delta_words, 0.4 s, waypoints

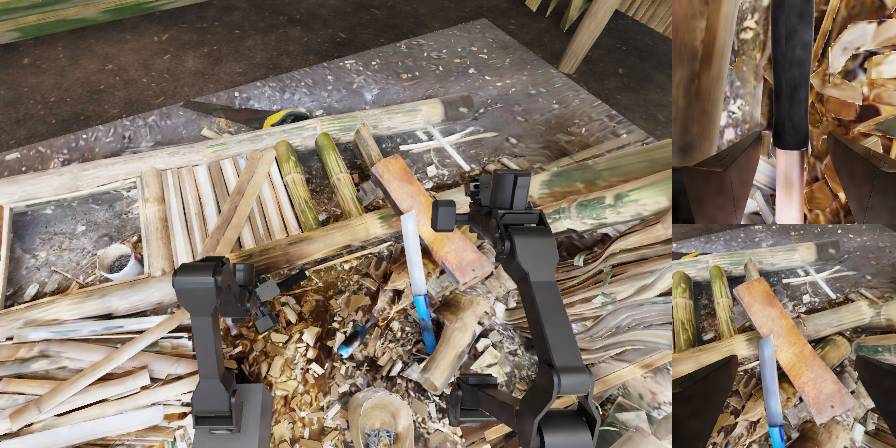R 289 621 462, 1 64 77, 100 -1 0, 86. L -217 1041 425, 7 90 43, 52 34 -79, 47. Camera 1100, 1 83 56, 100 -1 0

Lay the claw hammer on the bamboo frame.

L right 1 down 7 away 3 tipaway 0 open 3
